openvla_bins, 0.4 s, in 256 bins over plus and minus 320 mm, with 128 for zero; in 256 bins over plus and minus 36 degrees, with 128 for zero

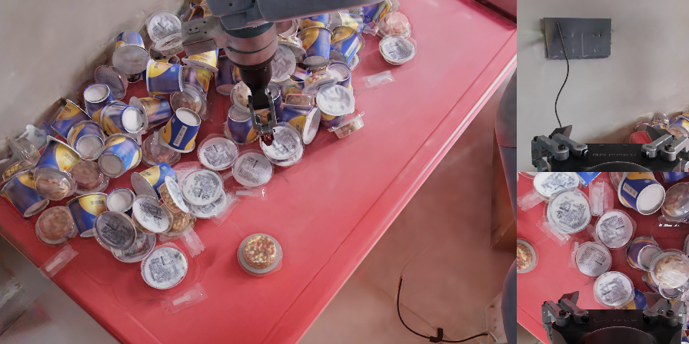R 11 -85 941, 11 48 87, -11 -87 49, 91. L -400 188 656, -57 -53 63, 80 -51 30, 104. Camera 892, 0 -51 -86

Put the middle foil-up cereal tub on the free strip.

126 134 127 127 126 118 225 128 128 128 128 128 128 255
